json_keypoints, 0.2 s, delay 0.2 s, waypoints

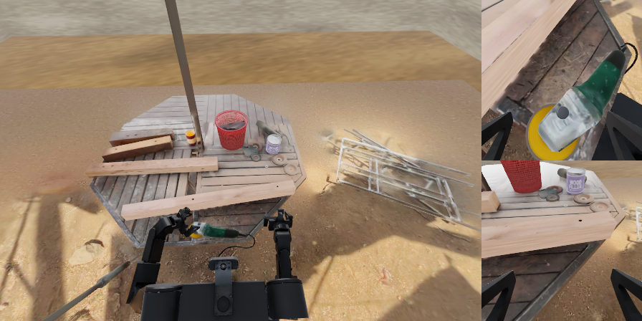R 415 -251 206, 92 1 -39, 0 -100 -2, 99. L 419 200 128, 38 -68 -63, -83 -55 10, 97. Camera -78 -49 1243, 64 -2 -77, -3 -100 0
{"right": {"points": [304.5, -251.6, 253.5, 414.8, -191.4, 207.2, 414.6, -310.4, 204.9]}, "left": {"points": [373.3, 281.8, 203.1, 370.3, 168.0, 133.4, 467.1, 232.7, 121.7]}}

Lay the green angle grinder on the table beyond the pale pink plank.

{"right": {"points": [296.1, -259.2, 287.4, 408.1, -200.3, 243.2, 407.0, -319.3, 242.3]}, "left": {"points": [394.1, 282.7, 202.4, 361.6, 181.9, 122.1, 470.5, 215.5, 116.9]}}
